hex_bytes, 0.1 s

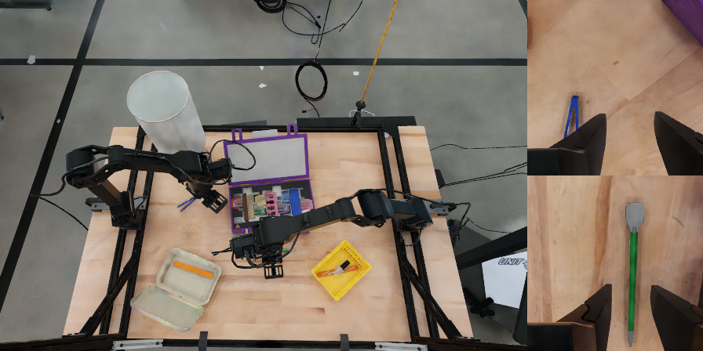R 14 1011 194, 0 100 0, -10 0 99, 24. L -203 1000 369, 0 100 0, 75 -1 -66, 31. Camera 1055, -1 91 41, 100 1 0

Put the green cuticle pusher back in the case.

80D80E80D800800800B247957768078047F98C09E9
